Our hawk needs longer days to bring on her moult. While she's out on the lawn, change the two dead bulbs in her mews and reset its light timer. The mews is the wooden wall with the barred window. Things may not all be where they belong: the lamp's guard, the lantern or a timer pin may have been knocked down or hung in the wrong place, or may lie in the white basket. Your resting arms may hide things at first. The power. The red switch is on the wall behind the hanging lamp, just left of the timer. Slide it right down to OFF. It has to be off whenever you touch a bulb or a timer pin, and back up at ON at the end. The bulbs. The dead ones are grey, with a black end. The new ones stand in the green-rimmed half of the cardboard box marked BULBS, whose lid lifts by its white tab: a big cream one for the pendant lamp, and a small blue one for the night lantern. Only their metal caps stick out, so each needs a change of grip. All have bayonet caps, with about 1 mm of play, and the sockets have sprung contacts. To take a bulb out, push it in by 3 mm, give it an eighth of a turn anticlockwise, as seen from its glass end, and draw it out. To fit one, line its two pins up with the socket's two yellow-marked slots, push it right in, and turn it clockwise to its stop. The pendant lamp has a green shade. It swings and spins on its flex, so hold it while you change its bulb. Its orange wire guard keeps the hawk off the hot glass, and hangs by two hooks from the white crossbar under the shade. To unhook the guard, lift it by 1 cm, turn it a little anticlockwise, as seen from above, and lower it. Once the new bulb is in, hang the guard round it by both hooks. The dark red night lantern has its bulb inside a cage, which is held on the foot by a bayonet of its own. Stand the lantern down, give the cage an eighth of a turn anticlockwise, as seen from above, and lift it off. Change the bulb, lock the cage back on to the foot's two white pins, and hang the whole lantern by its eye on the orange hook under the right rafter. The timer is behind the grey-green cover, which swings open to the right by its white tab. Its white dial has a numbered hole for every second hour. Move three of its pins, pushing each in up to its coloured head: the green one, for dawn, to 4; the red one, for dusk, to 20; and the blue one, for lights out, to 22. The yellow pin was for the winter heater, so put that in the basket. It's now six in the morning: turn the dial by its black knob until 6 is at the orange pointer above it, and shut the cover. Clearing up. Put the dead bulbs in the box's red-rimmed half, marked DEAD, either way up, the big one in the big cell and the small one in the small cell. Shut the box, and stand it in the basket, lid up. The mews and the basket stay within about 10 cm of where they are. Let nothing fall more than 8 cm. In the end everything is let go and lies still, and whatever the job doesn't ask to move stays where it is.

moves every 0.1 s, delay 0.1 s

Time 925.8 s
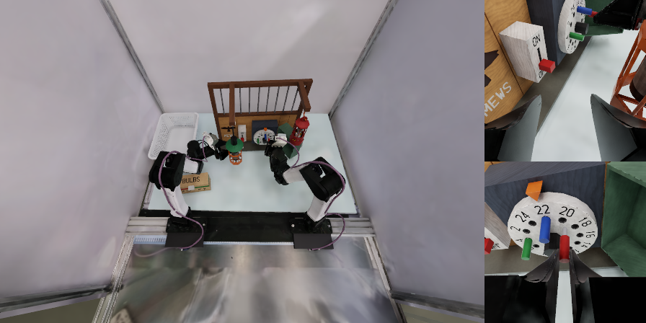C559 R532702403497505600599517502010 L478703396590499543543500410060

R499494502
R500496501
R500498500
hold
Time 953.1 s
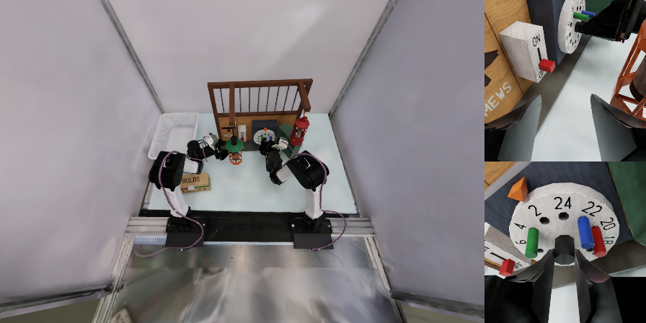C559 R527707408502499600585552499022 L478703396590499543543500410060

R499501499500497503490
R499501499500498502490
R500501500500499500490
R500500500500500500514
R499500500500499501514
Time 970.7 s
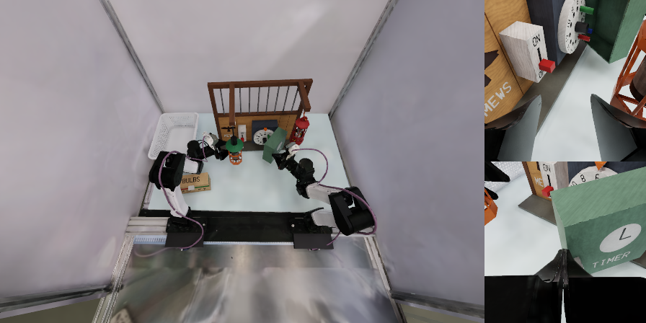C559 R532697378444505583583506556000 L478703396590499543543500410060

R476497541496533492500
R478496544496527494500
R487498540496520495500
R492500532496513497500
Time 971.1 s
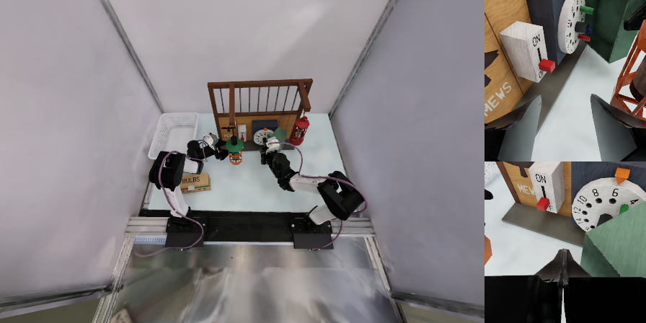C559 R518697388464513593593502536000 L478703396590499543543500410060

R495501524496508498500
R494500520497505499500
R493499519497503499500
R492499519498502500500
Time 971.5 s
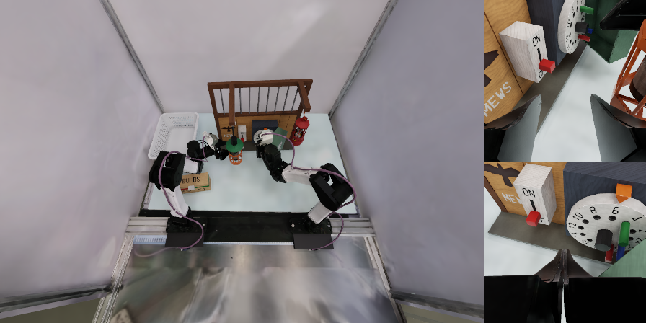C559 R514697397472518594596500528000 L478703396590499543543500410060

R495499513
R499499508
R502499504
R502497503
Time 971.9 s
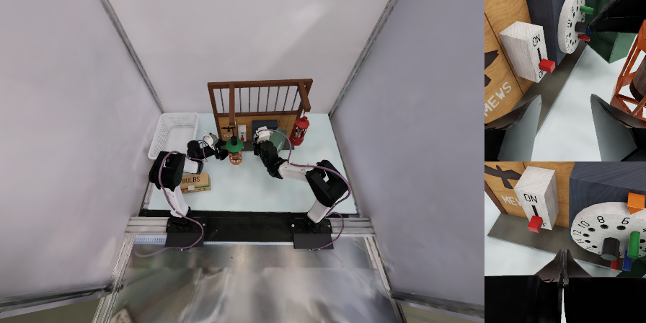C559 R512698400473521594596500528000 L478703396590499543543500410060

R502496503
R502496503
R502496503
R501496503
R501496503
R501496502
R501497502
R501497502
R501497502
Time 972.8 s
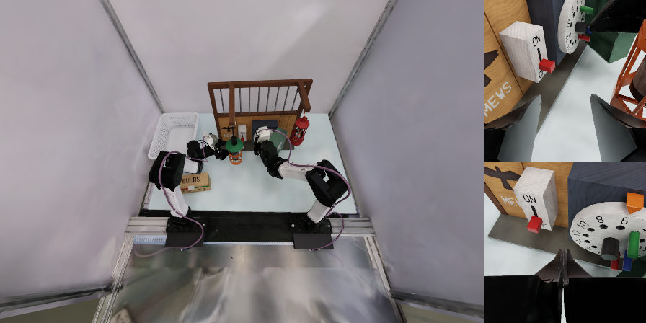C559 R512698400473520594596501528000 L478703396590499543543500410060

R502497502
R502497502
R502498502
R501498502
R501498502
R502497502
R502498501
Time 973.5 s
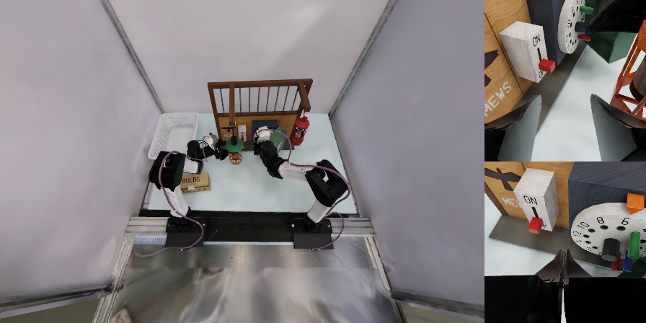C559 R512698400473520594596501528000 L478703396590499543543500410060

R497498492
R493498483
R497498469501503500500
R501500456501503500500
R504502453501502499500
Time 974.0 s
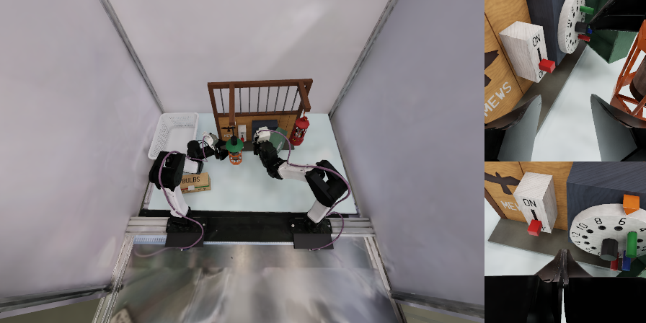C559 R512697398475518595597501525000 L478703396590499543543500410060

R513501453
R519501455502503499500
R520505458
R524506458501500497500
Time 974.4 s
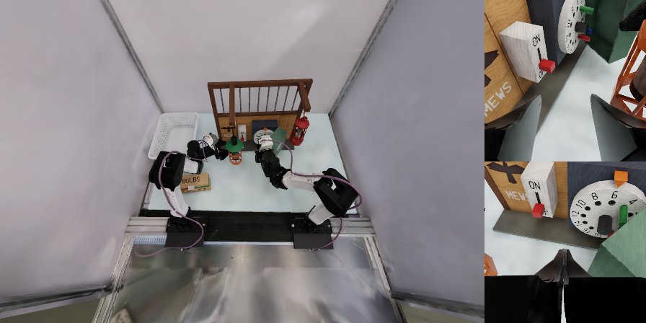C559 R515696386478515596597500523000 L478703396590499543543500410060

R529506462502498496500
R530509466501497494500
R533509471502495493500
R535509476503493491500
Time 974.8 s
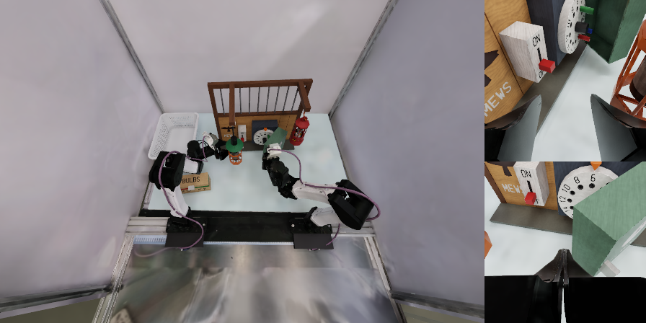C559 R523694377478511597598500522000 L478703396590499543543500410060

R531514480501492491500
R534514486502490490500
R531514490502487490500
R524519490500487490500
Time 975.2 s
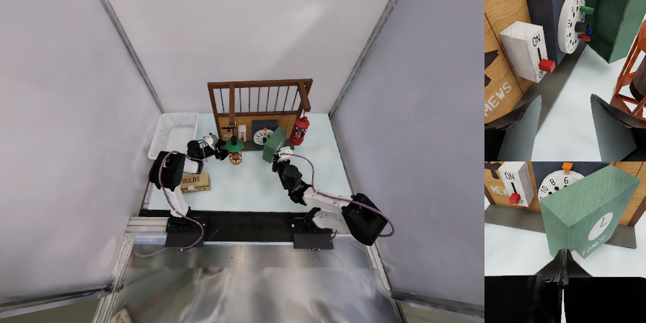C559 R538692375478506597597496522000 L478703396590499543543500410060

R519519493500485490500
R510519495499482491500
R505521495498484492500
R500520498498484493500
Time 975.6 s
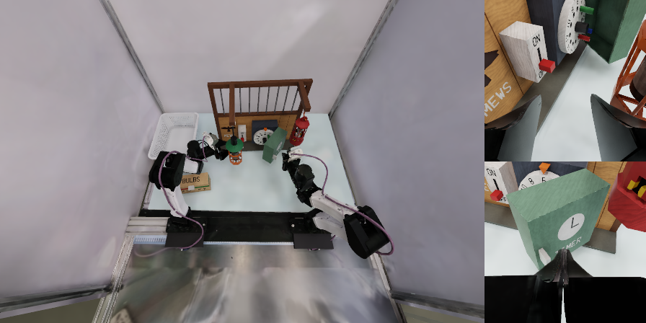C559 R548693377475504597596491525000 L478703396590499543543500410060

R489516500498483495500
R488516503498484496500
R491514504498487497500
R488505502500488498500
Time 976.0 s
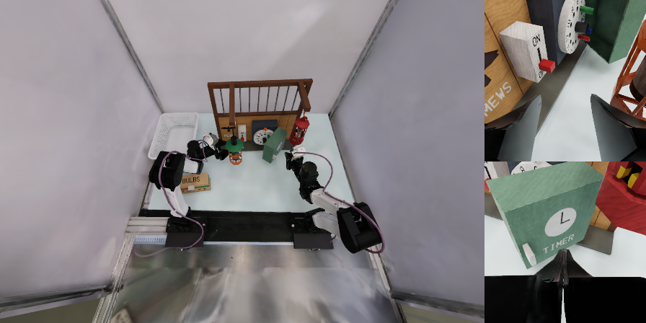C559 R550697380469506595594488532000 L478703396590499543543500410060

R487499503502489498500
R488497504502490499500
R489497505502491499500
R491499505501491499500
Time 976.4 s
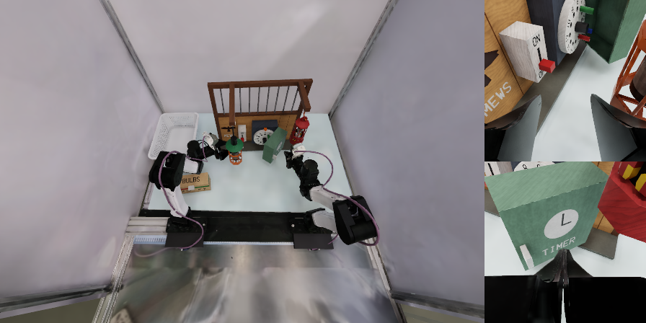C559 R550697382464506593592488537000 L478703396590499543543500410060

R490499502501492498500
R490499499500493498500
R489500496500494498500
R490501495500494498500
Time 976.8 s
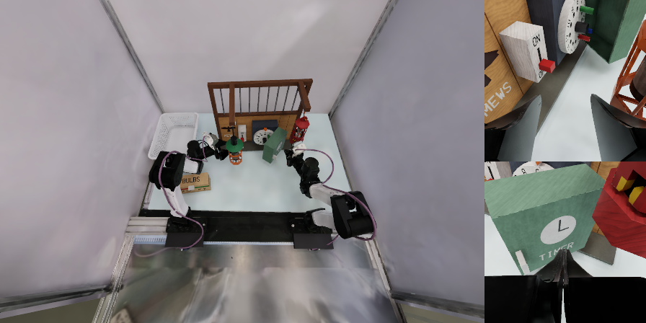C559 R550697384462505592591487539000 L478703396590499543543500410060

R491502495499494498500
R491502495499495499500
R492503495499496499500
R494503496499497499500
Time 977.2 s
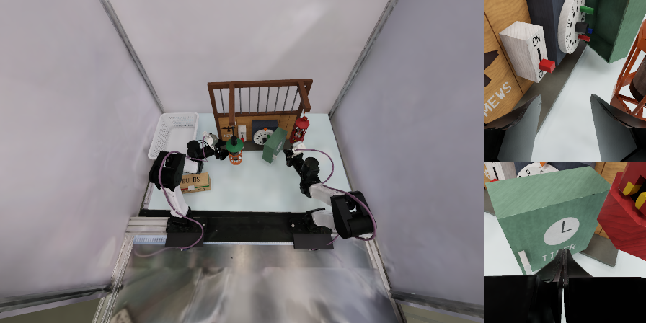C559 R549696384460505591590487541000 L478703396590499543543500410060

R496503497
R497503497
R498502498
R499502498
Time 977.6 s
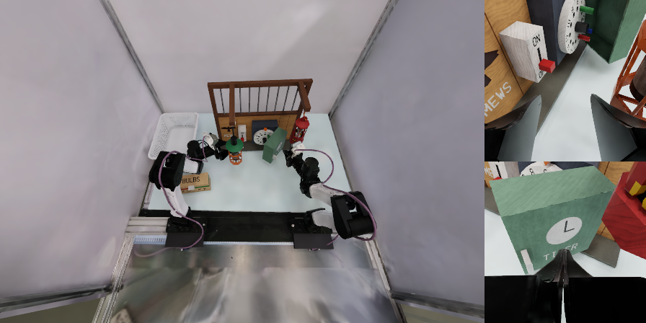C559 R549697384458505591590486542000 L478703396590499543543500410060

R499502499
hold
hold
hold
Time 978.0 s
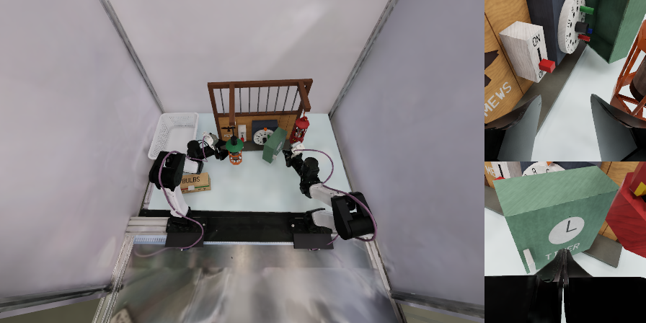C559 R548697383457506590589486543000 L478703396590499543543500410060

R502501500
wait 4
R492501505
R483501510
R474500511498503501500
R471495512498506503500
R473490513498510504500
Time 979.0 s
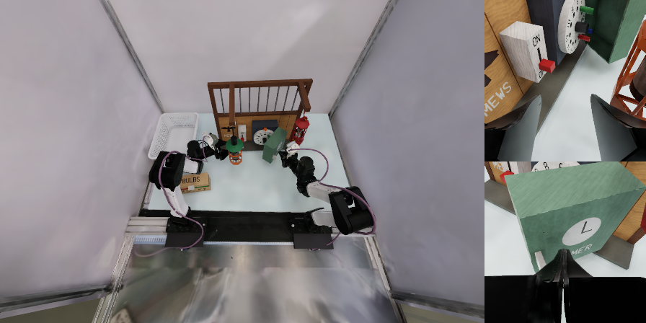C559 R542699384455509589588486546000 L478703396590499543543500410060

R476493514496513505500
R478498517493514505500
R479500519493515505500
R481500521493515505500
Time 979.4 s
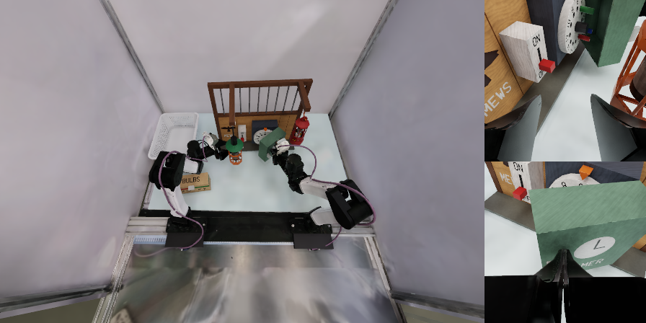C559 R531697387460510591590489541000 L478703396590499543543500410060

R482501522493515505500
R485501523493514505500
R488501522494513505500
R492501518495511504500
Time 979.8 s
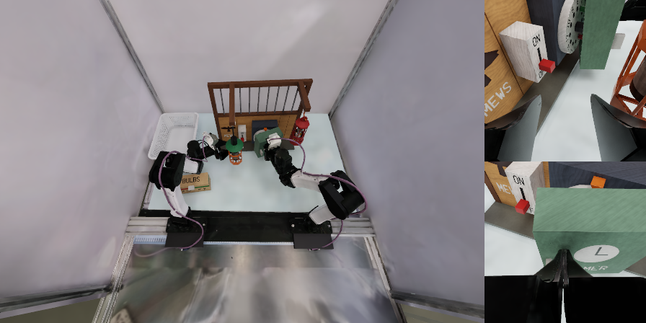C559 R523696392468515594594494533000 L478703396590499543543500410060

R495502516496510504500
R497502514496508503500
R497502513497507503500
R499502510497506502500
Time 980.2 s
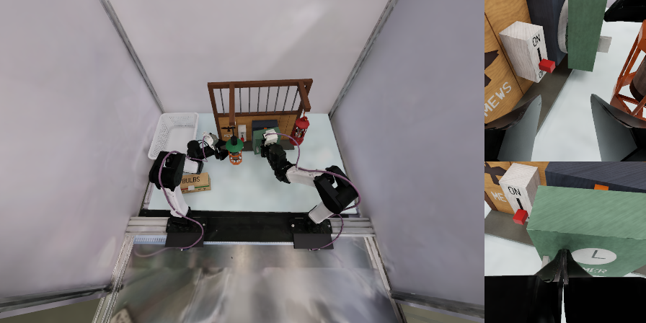C559 R521696396473517595596497527000 L478703396590499543543500410060

R498502509498505502500
R498501510498505502500
R496501511498505503500
R496501511498505503500
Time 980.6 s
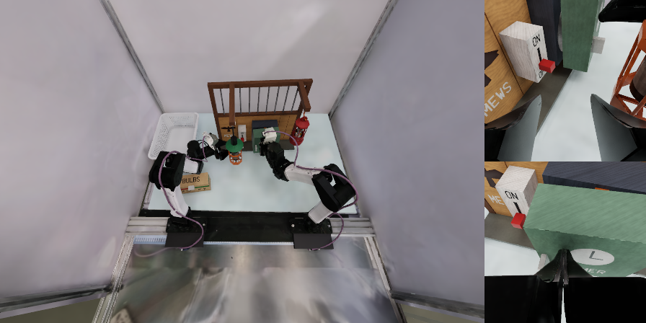C559 R520696398475519595597498525000 L478703396590499543543500410060

R497501508499505502500
R499501506499504502500
R500501504499504502500
R500501504499503502500
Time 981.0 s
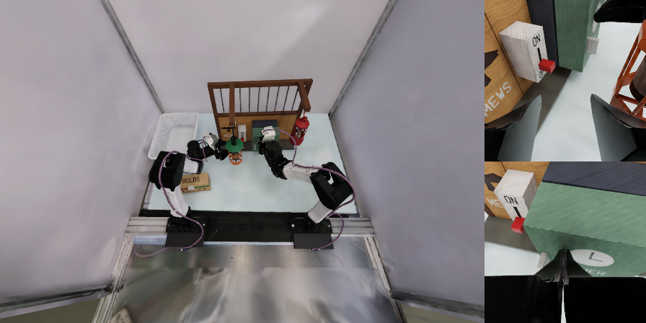C559 R519697400477519595597499524000 L478703396590499543543500410060

R500501504500503502500
R500500504
R500500504
R500499503
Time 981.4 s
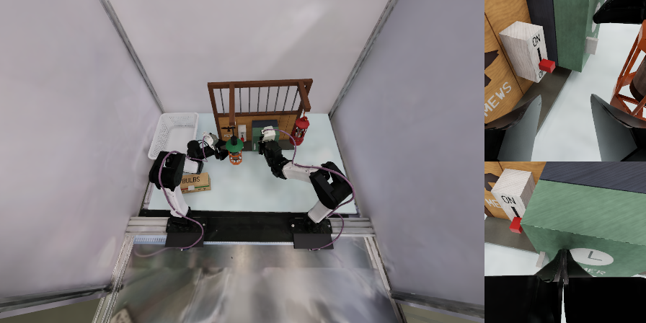C559 R519697400478520596598500522000 L478703396590499543543500410060

R500497502
R499497502
R500497502
R500497502
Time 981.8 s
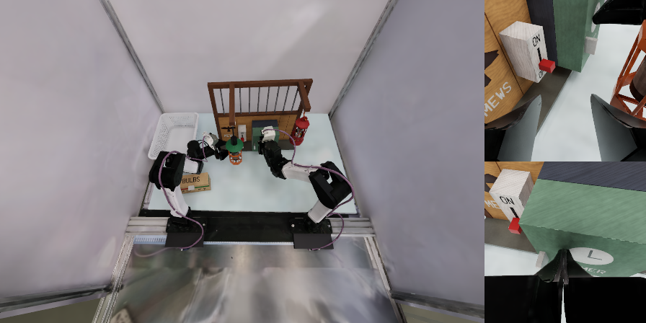C559 R519697400480520596598500521000 L478703396590499543543500410060

R499497501
R498497501
R502495484 L480499491499488501500
R507492467 L459497482497475503500
R512490451500500500500 L447496470496469509500
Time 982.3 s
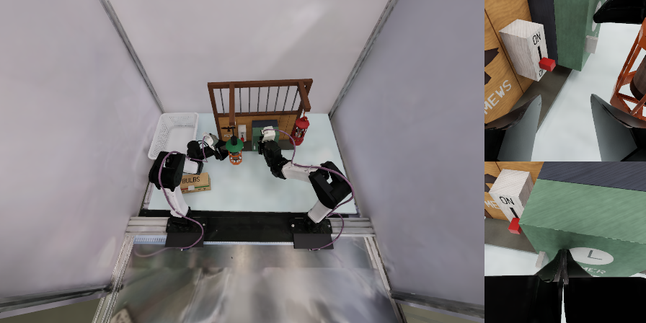C559 R519697400480520596598500521000 L477704394589501546546499411060

R518490439 L441488471498467515500
R518497455 L449491469496474526460
R517510473496502497500 L455508462489480534460
R514523487493503494500 L459526454480485541460
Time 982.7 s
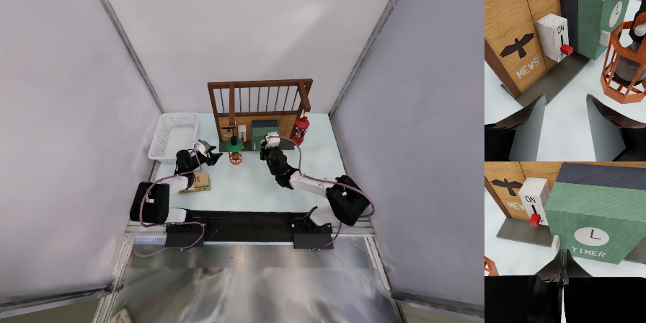C559 R520687387477512596597505523000 L462693384572506569568509428036

R511530489492502493500 L461537448474487545478
R510529490493501493500 L463536443472489548482
R510526491494501494500 L461528436473491550495
R508523492494500495500 L457524433475491552500
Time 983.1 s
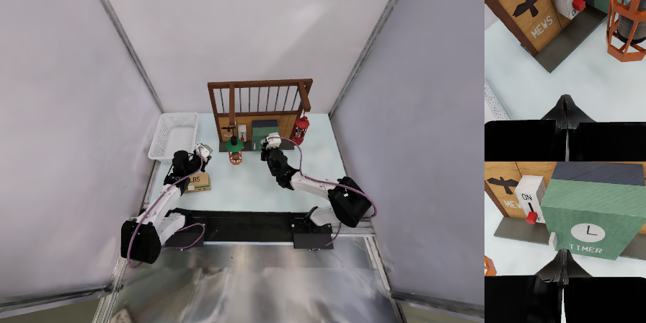C559 R521689386479515597598503521000 L454694373555537575572525435000

R506513494496500497500 L452523433475490552500
R502503497 L450522435476489552500
R500498499 L447516437478488551500
R500495500 L446509441482488549500
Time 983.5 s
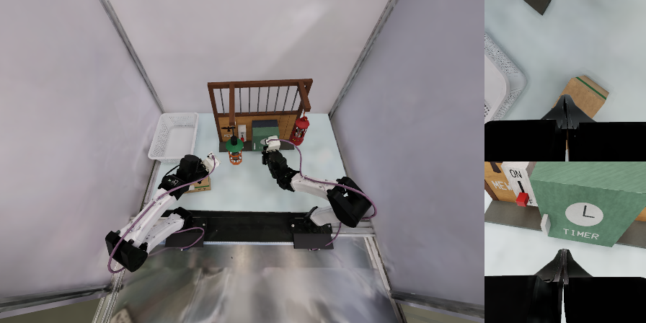C559 R523695384480522596598500520000 L447697352526572565556543429000

R500495500 L446505444485486547500
R500495500 L450509453488486541500
R499497500 L455510460491487536500
R499498500 L463514473496488525500
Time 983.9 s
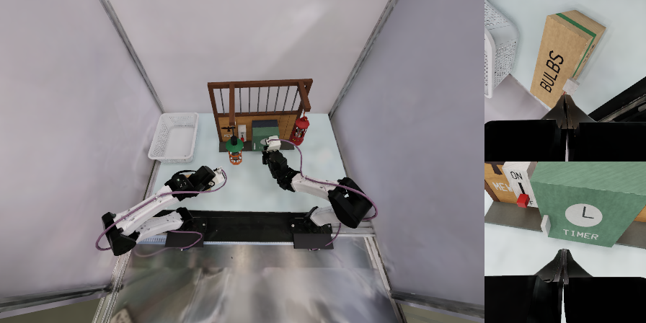C559 R523694384480521596598500520000 L439701339496584554541551425000

L471520482499491518500
R498499500 L478529489500493512500
L484534494501495509500
L491523499502497505500
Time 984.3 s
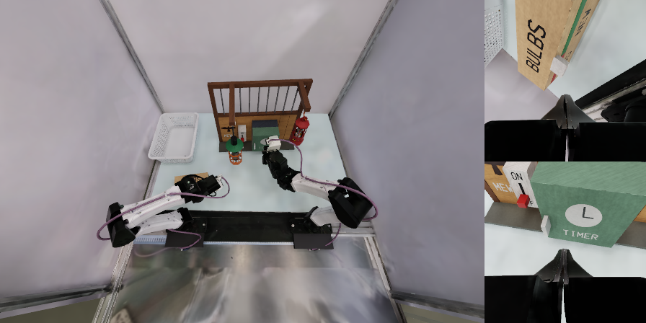C559 R523694384480521596598501520000 L432708333478584550538554425000

L496512502503498502500
L499502504503499501500
L497500503503499502500
L495500501502499503500
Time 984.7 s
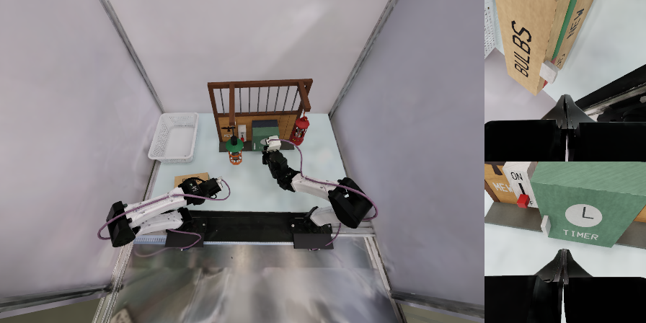C559 R523694384480521596598501520000 L432712333478584550539555426000

L494500501502499504500
L495500500501499504500
L496501500501499503500
L497500499
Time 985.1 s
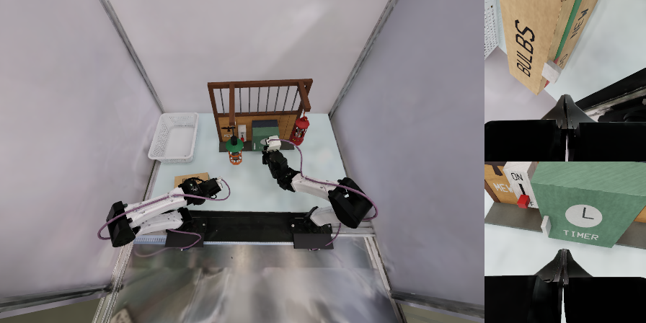C559 R523694384480520596598501520000 L431712334476582551539556427000

L498500499
L498500499
L499500499
L499500499
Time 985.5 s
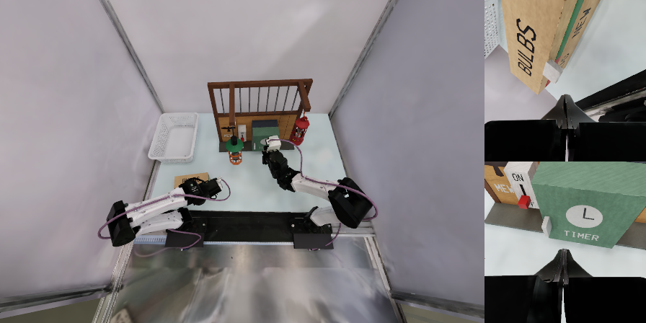C559 R523694384480520596598501521000 L431712334475582552539557428000

hold
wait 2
L499506501
L499511504
L499516506
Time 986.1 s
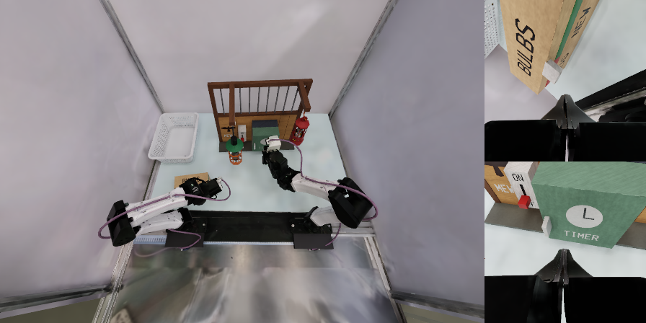C559 R523694384480520596598501521000 L430713334474582551538557427000

L502517510
L504516513
L505515514501502497500
L506512516501502497500
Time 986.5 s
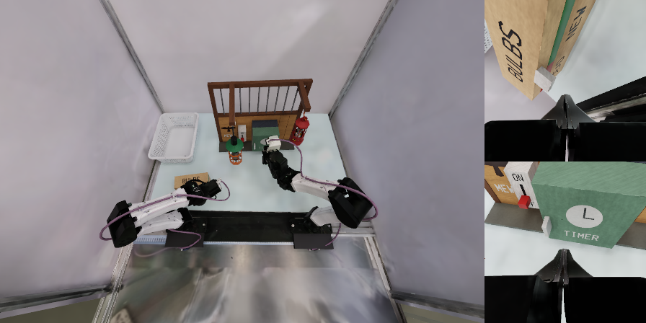C559 R523694384480520596598501521000 L429718335472582550537557427000

L506510518501502497500
L506508519501502496500
L506507519501502496500
L507505515501503496500
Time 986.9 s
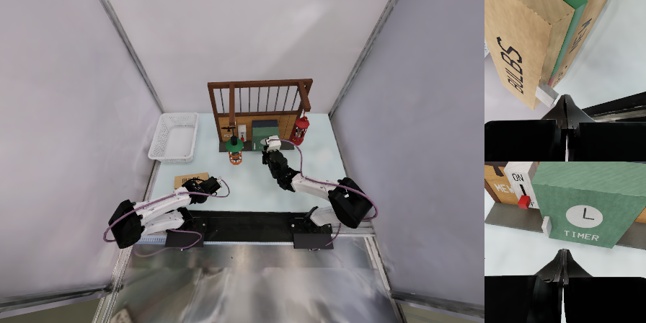C559 R523694384480520596598501521000 L428721338471582550537558427000

L508504511501503496500
L508496510501503496500
L507490510501502496500
L507483511501501496500
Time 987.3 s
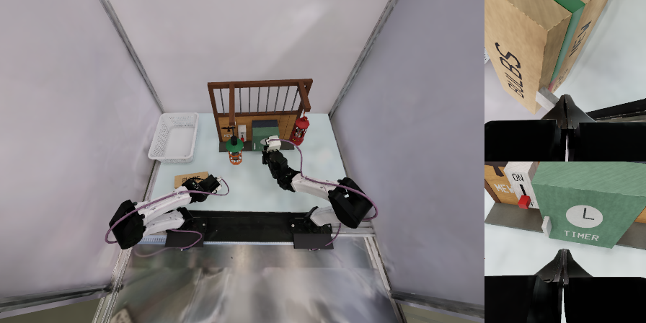C559 R523694384480520596598501521000 L428721340472582550535558426000

L507477512502501496500
L508470515502501495500
L506467516502501496500
L504465520502501496500
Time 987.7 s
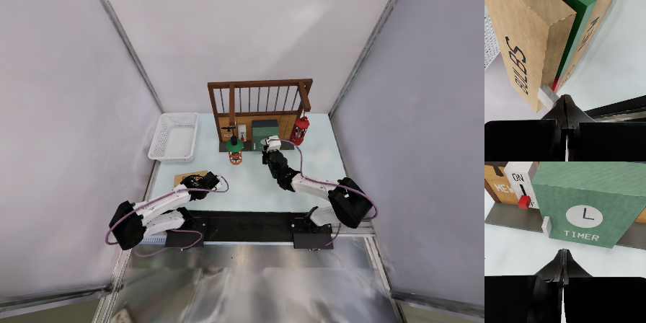C559 R523694384480520596598501521000 L428717341472582550536558426000

L503464523501501496500
L502467526501502497500
L502471529500503497500
L502476532499504498500
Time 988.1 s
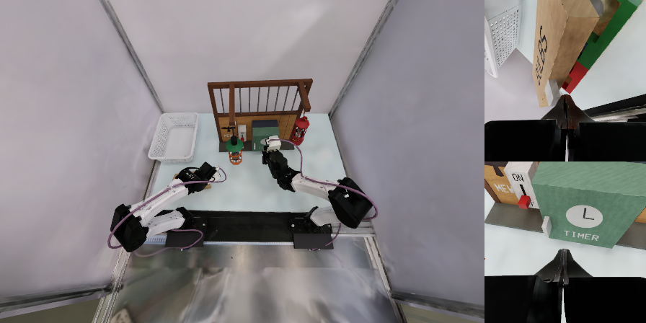C559 R523694384480520596598501521000 L428707347472581551538559428000

L502479535500504497500
L503483539501504497500
L505486543503504496500
L507488535504504495500
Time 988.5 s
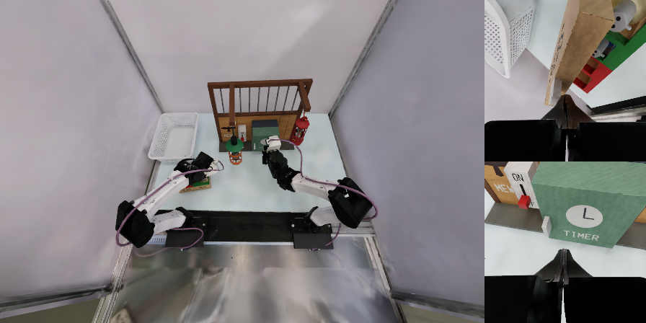C559 R523694384480520596598501521000 L425704354469582548537556426000

L508490536505504494500
L508491534506504494500
L507492536506503494500
L508493531506503494500
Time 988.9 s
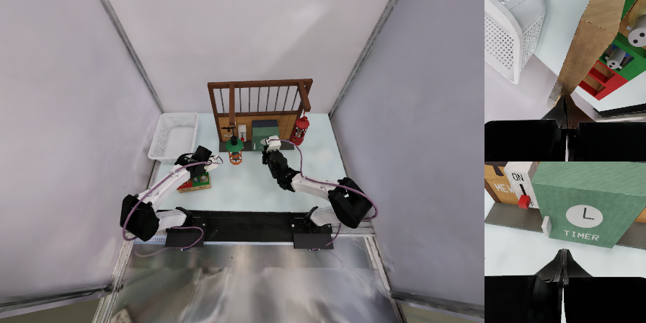C559 R523694384480520596598501521000 L425703361469583547536556425000

L508496527505503494500
L509498524504503494500
L508498524504503494500
L508499524504502493500
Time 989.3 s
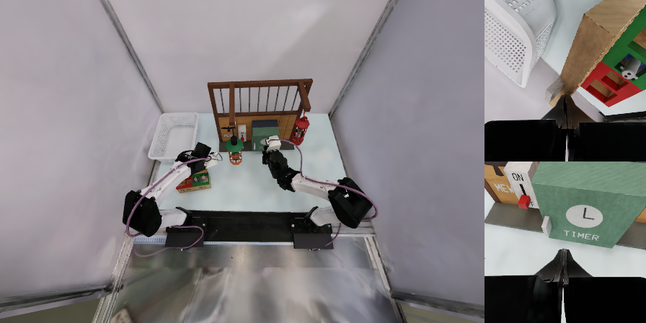C559 R523694384480520596598501521000 L424703365469582549535557426000

L509500522504502493500
L509501521503502493500
L509501519503503493500
L509500516503503493500
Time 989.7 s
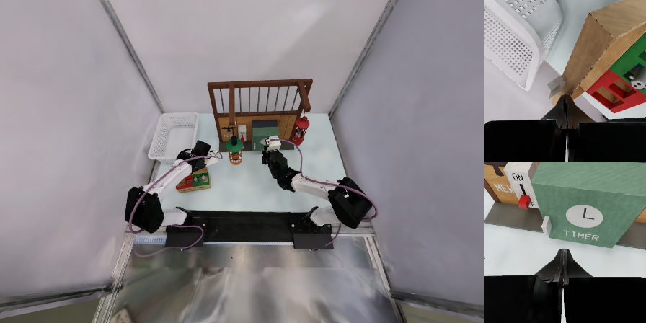C559 R523694384480520596598501521000 L424704369468581549534559427000

L510499514503503493500
L510498512502503493500
L509498511502502493500
L509498511502502493500
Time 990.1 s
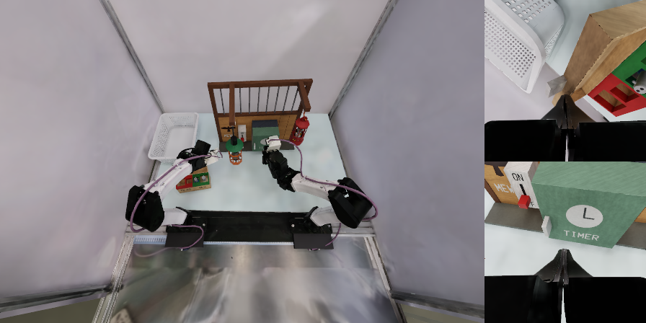C559 R523694384480520596598501521000 L424704370469581550534559427000

L509498510502502493500
L508498510502502494500
L506497507502501495500
L503497505502501498500
